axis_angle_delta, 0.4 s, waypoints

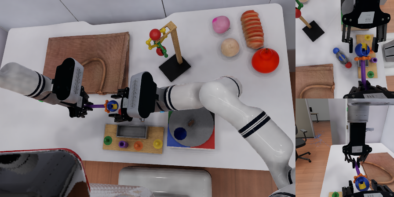R 276 36 220, 3 87 -49, 100 -3 0, 48. L 278 127 207, -1 -15 -99, -100 1 0, 9. Camera 134 -204 831, 25 23 -94, 5 -97 -22

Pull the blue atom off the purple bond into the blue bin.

right position: 0.1 0.2 -0.2; rotation: 0.17 -0.33 0.93 0.4; gripper: 0.0
left position: 0.1 0.0 -0.1; gripper: 0.0
